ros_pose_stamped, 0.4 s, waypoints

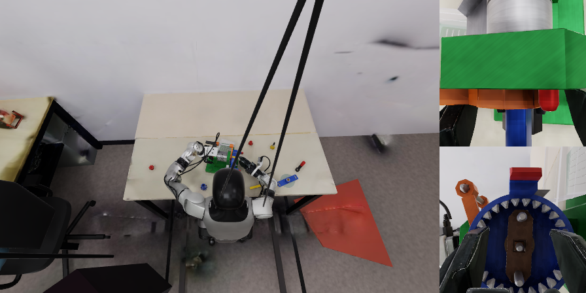R 308 -76 98, 66 75 5, 6 1 -100, 49. L 324 79 100, 7 -56 -83, -96 17 -20, 64. Camera -179 24 1119, 49 2 -87, 1 -100 -1
right_pose: {position: {x: 0.3080, y: -0.0757, z: 0.0980}, orientation: {x: -0.650, y: 0.228, z: -0.267, w: 0.674}}
right_gripper: {position: 0.0486}
left_pose: {position: {x: 0.3236, y: 0.0795, z: 0.0996}, orientation: {x: 0.591, y: -0.752, z: 0.253, w: 0.149}}
left_gripper: {position: 0.0635}

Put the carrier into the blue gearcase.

right_pose: {position: {x: 0.2945, y: -0.1045, z: 0.1065}, orientation: {x: -0.652, y: 0.207, z: -0.282, w: 0.672}}
right_gripper: {position: 0.0325}
left_pose: {position: {x: 0.3241, y: 0.0798, z: 0.0998}, orientation: {x: 0.591, y: -0.751, z: 0.254, w: 0.147}}
left_gripper: {position: 0.0637}
